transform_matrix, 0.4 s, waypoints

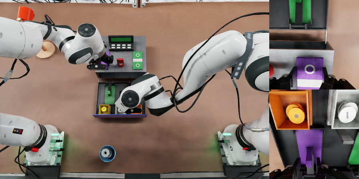R 248 42 77, 40 -1 -92, 0 100 -2, 36. L 409 212 120, 10 0 -99, 0 100 0, 55. Camera -99 22 1033, 36 1 -93, 0 -100 -1
right matrix: -0.917 -0.002 0.400 0.248 -0.008 1.000 -0.013 0.042 -0.400 -0.016 -0.916 0.077; gripper: 0.036
left matrix: -0.995 -0.003 0.103 0.409 -0.004 1.000 -0.004 0.212 -0.103 -0.004 -0.995 0.120; gripper: 0.055

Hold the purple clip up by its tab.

right matrix: -0.914 0.021 0.405 0.248 0.015 1.000 -0.018 0.043 -0.405 -0.010 -0.914 0.070
left matrix: -0.995 0.001 0.103 0.409 0.000 1.000 -0.004 0.212 -0.103 -0.004 -0.995 0.120; gripper: 0.014
